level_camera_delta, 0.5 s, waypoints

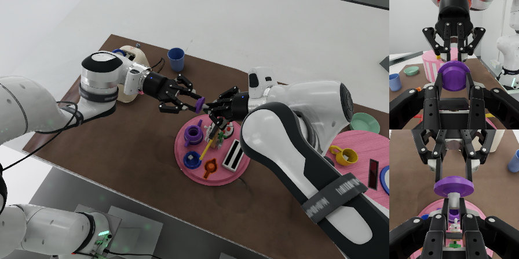R 39 535 327, -64 67 37, 45 -7 89, 16. L -1 536 347, 90 5 -44, -44 7 -89, 39. Camera 859, -1 90 43, 100 1 0

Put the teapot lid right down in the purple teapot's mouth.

R501501499500500500484 L500500499500501500522
